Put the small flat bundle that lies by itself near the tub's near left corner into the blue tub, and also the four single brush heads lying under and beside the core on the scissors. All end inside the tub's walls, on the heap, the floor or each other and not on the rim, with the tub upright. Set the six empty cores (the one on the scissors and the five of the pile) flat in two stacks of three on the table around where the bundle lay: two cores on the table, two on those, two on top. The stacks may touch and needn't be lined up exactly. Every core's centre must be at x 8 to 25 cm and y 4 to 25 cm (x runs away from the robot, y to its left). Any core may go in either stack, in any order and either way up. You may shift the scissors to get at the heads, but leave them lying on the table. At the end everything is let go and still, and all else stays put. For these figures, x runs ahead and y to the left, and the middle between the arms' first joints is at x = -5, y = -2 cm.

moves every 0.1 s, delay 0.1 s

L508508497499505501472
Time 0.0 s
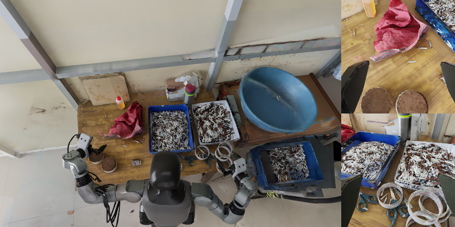C560 R578736328460528587591504540082e581751263 L424740342541557572589493455082e428735280

L515516495497509502472
L524524492496514504483
L527526492495517504500
L529528491495518505500e501500487
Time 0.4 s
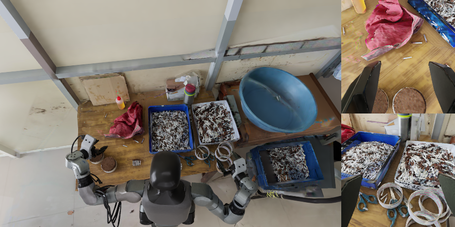C560 R578736328460528587591504540082e581751263 L428746341546560566584494447054e428737278

L529528491495518505500e501496487
L529527491497517505500
L530524493499518504500
L528527491498517505500
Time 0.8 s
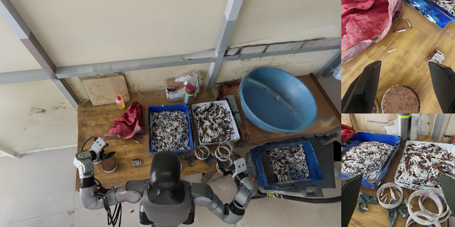C560 R578736328460528587591504540082e581751263 L438755337554566552572495431054e429737275

L528528490497517505500
L527529490497517506500e500496496
L526529490497517506500e499494498
L527528490498517506500
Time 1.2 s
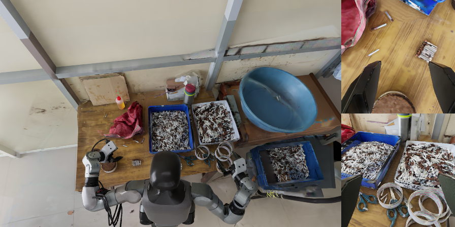C560 R578736328460528587591504540082e581751263 L447765334558572538558496418054e429738274

L529526491499517505500
L519518493499512504500
L515517494500511504500
L514516495500510504500
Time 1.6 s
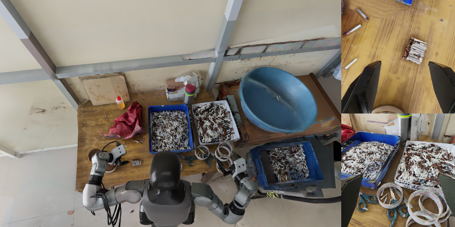C560 R578736328460528587591504540082e581751263 L455773332560575526543497410054e429737274

L515517495500511505500
L511512496500507503500
L508510497500506503500
L508509497500505502500
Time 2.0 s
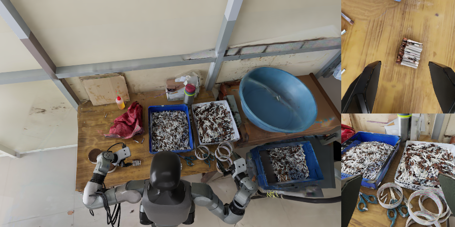C560 R578736328460528587591504540082e581751263 L459778330560578520534498406054e429737276

L508509497500505503500
L507508497500505502500
L506507497500505502500
L506506498501505502500
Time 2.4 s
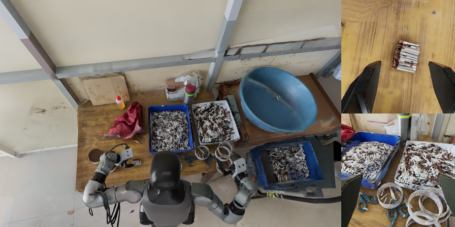C560 R578736328460528587591504540082e581751263 L462781330559579516529498404054e429736277

L506506498501504502500
L505505498501504502500
L503503499
hold
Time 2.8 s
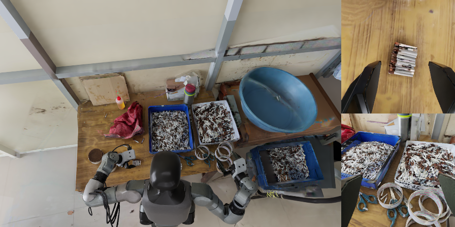C560 R578736328460528587591504540082e581751263 L463782329558580514525499403054e428736278

hold
hold
hold
L502509500500503500500
L503519500500506500500
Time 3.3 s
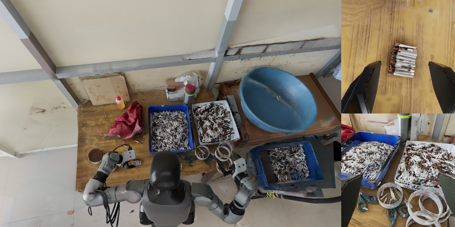C560 R578736328460528587591504540082e581751263 L464783329558580514524499403054e428736279

L503526500499505500500
L503529498498503500500
L502522496
L500515496
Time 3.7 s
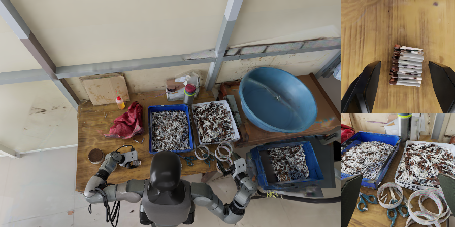C560 R578736328460528587591504540082e581751263 L465790330559580511518500402054e428738282

L499508497499499500466
L499503499500499500466
L499503498499499500479
L499503498499499500485
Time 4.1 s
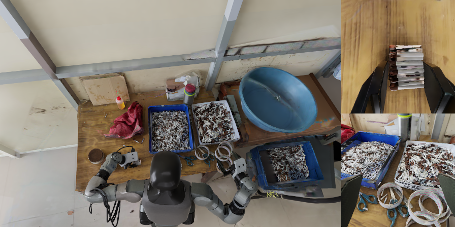C560 R578736328460528587591504540082e581751263 L466792330559580511518501402036e429739282

L499503498498499501485
L498503498498499501485
L499493497499499498490
L499483497499499496490
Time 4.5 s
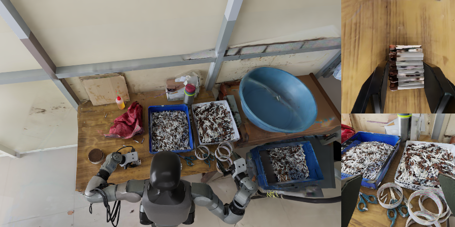C560 R578736328460528587591504540082e581751263 L465792330559580511518501402035e429739282

L500468500501500491490
L504455505504501485490
L505450505506501482490
L503449506506499481490
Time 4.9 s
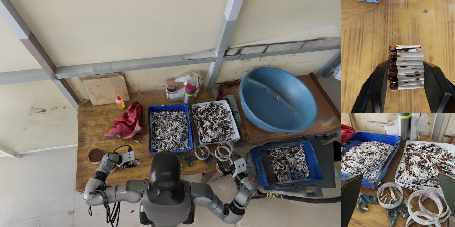C560 R578736328460528587591504540082e581751263 L465783328566574511519497402035e429738279

L503464505505500487490
L502479504503500493490
L502492502501500497490
L501495502
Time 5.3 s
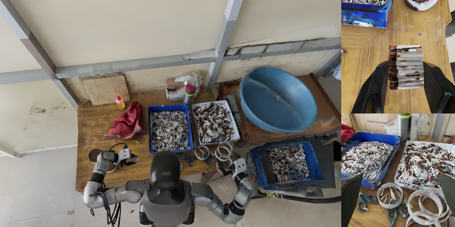C560 R578736328460528587591504540082e581751263 L465774329575565514519499402035e429738277

L501496501
L501496501
L501497501
hold
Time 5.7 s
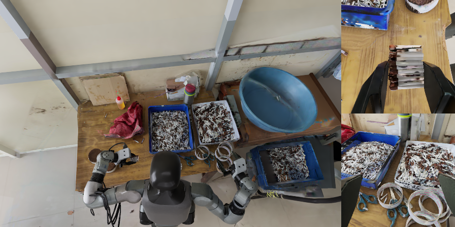C560 R578736328460528587591504540082e581751263 L465773329576564514519499402035e429738276

hold
hold
L510494508501501496490
L521488516502501492490
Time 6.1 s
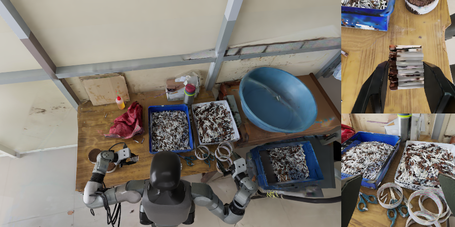C560 R578736328460528587591504540082e581751263 L466772330576563514519499402035e429738277

L529489521501501489490
L532493521499500488490
L533499521498500490490
L533504521497500493490
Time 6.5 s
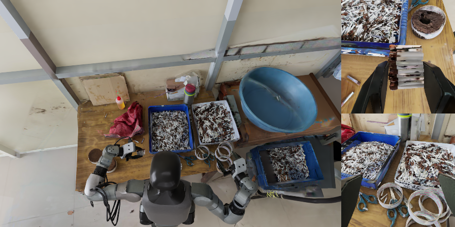C560 R578736328460528587591504540082e581751263 L475767338584553515516503401035e429739286

L532509520496500500490
L532511520495500504490
L531514519494500510490
L530516519494500513490
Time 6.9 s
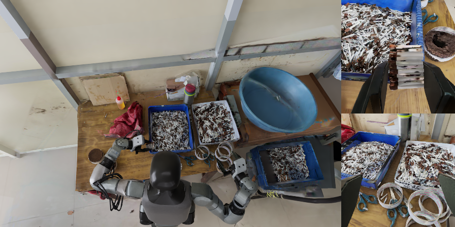C560 R578736328460528587591504540082e581751263 L488766347586550514515502401035e431742298

L518515511495499511490
L513520510496499511490
L510521511498499511490
L514518514500500510490
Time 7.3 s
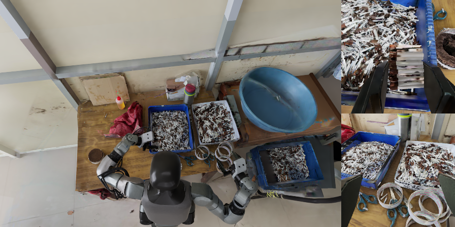C560 R578736328460528587591504540082e581751263 L496770352580560510514498401035e436745308

L506514509500500508490
L504513507500500507490
L502512506501500506490
L504511506501500505490
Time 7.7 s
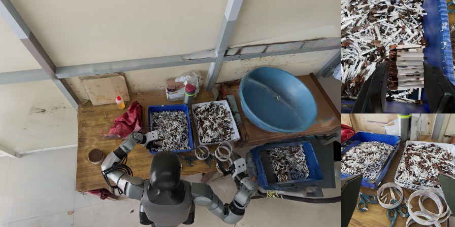C560 R578736328460528587591504540082e581751263 L498775354575566509514497401035e440746313

L503509506502500504490
L503507506502500504490
L503507506503500504490
L503506506503501504490
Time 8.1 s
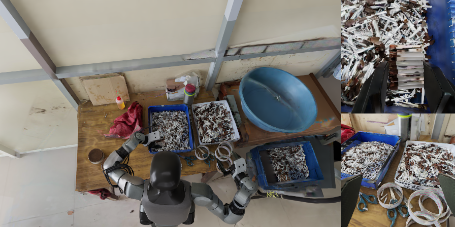C560 R578736328460528587591504540082e581751263 L499779354572569508515496401035e441748315

L503506506503501503490
L503503505502501502490
L503500504503501502490
L502498504503501502490
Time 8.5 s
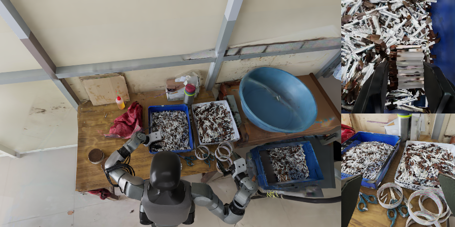C560 R578736328460528587591504540082e581751263 L500781355570571508515496401035e442748315

L502498503
L501498503
L501498503
L501498503
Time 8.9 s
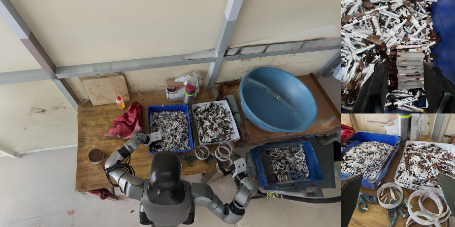C560 R578736328460528587591505540082e581751263 L500781355570571508514497401035e443748316

L501498502
L501499501
hold
hold
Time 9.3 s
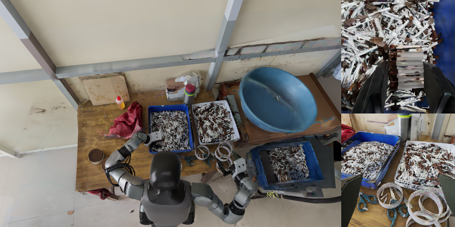C560 R578736328460528587591504540082e581751263 L500781356569572509514499401035e443748316

L501499500500500499514
L500499500500500499513
L500499500500500499510
L499500502
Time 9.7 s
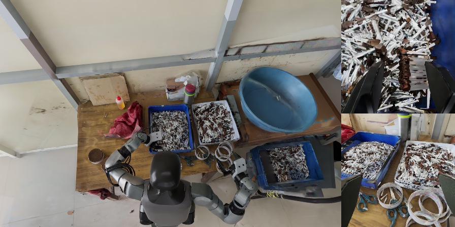C560 R578736328460528587591505540082e581751263 L500781356570571508513499401046e443748316

hold
hold
R500507502495497498460 L496486500499495499500
R500515504491495496460 L492472500499491498500
